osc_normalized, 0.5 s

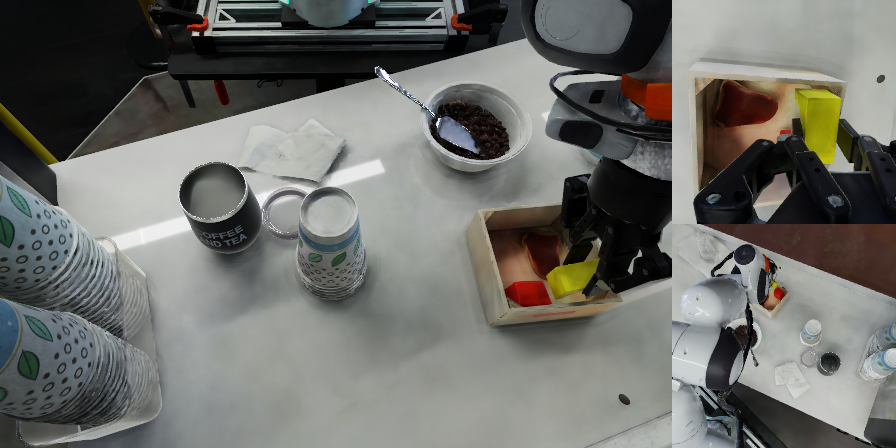R 575 289 83, 27 6 -96, 94 20 27, 32. Camera 745 21 532, -46 -1 -89, 0 100 -2

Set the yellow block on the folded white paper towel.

[-0.224, -0.270, 0.232, 0.005, 0.086, -0.121, 0.71]
